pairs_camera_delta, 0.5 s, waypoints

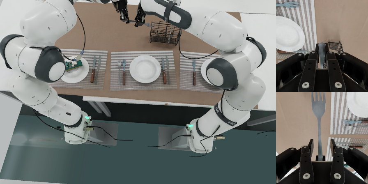R -8 -409 967, -38 26 89, -3 96 -29, 41. L -62 -416 962, 23 34 91, -1 -94 35, 14. Camera 1022, 1 -35 -94

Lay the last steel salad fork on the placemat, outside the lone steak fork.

R: position x=+0 y=-3 z=+2 rotation rx=+0.9 ry=+1.3 rz=-0.7 grip=-1 | L: position x=+0 y=-1 z=+0 rotation rx=+0.1 ry=-0.1 rz=+0.1 grip=-14
